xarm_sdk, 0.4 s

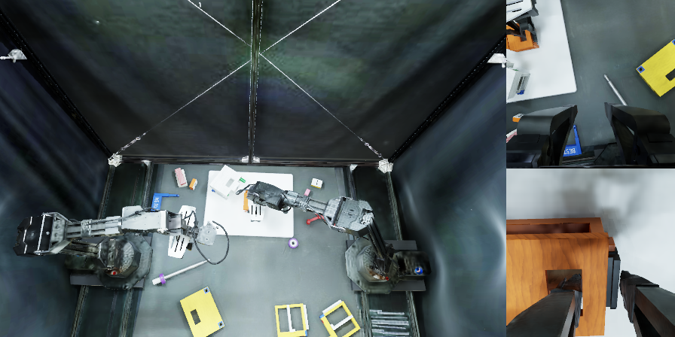R 204 -14 48, 0 4 -100, -100 2 0, 22. L 46 182 240, 3 -24 -97, -98 19 -7, 33. Camera -177 10 1254, 42 -2 -91, 2 -100 3
right.set_servo_cartesian([204.2, -13.9, 47.7, 179.7, 2.3, -91.0])
right.set_gripper_position(293)
left.set_servo_cartesian([46.1, 182.2, 239.9, -175.7, -13.3, -102.0])
left.set_gripper_position(449)

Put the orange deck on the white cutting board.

right.set_servo_cartesian([204.6, -15.3, 44.0, 180.1, 1.9, -91.0])
right.set_gripper_position(0)
left.set_servo_cartesian([45.9, 182.1, 239.9, -175.7, -13.3, -102.0])
left.set_gripper_position(494)
